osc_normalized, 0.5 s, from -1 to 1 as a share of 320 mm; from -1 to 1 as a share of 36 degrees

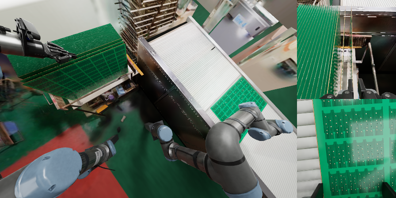R -124 -896 0, 1 -4 -100, 25 -97 4, 88. L 636 123 208, 19 -69 -70, -95 -31 4, 12. Camera 182 -100 674, 18 -23 -96, -32 -93 16

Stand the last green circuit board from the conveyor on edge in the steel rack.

[0.004, -0.009, 0.000, 0.000, 0.000, 0.000, -0.99, 0.000, 0.000, 0.000, 0.000, 0.000, 0.000, 0.73]
